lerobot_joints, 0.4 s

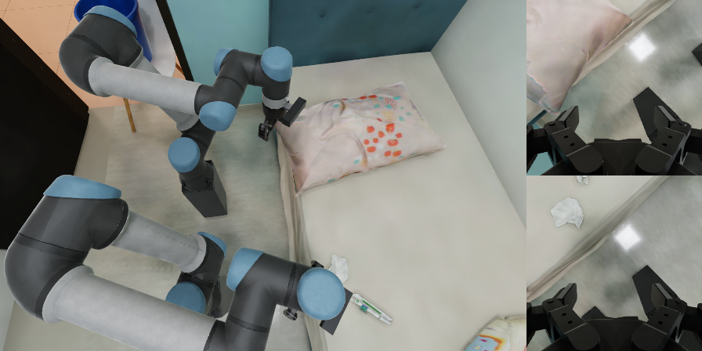R joints -204 -117 116 -90 -89 17, 331 -250 765, 2 1 -100, -66 -75 -2, 85. L joints -203 -116 116 -90 -90 18, 333 252 765, 1 0 -100, -66 -75 -1, 85. Camera 235 -224 1492, 5 39 -92, 99 -13 0
{"right_j1.pos": -204.5, "right_j2.pos": -117.3, "right_j3.pos": 116.4, "right_j4.pos": -90.0, "right_j5.pos": -89.3, "right_j6.pos": 16.8, "right_grip.pos": 100, "left_j1.pos": -203.4, "left_j2.pos": -116.4, "left_j3.pos": 115.9, "left_j4.pos": -89.8, "left_j5.pos": -89.8, "left_j6.pos": 17.9, "left_grip.pos": 100}

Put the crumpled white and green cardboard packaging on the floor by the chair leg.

{"right_j1.pos": -224.1, "right_j2.pos": -129.0, "right_j3.pos": 121.1, "right_j4.pos": -82.6, "right_j5.pos": -89.0, "right_j6.pos": -2.9, "right_grip.pos": 100, "left_j1.pos": -214.7, "left_j2.pos": -107.4, "left_j3.pos": 113.0, "left_j4.pos": -95.9, "left_j5.pos": -89.7, "left_j6.pos": 6.6, "left_grip.pos": 88}
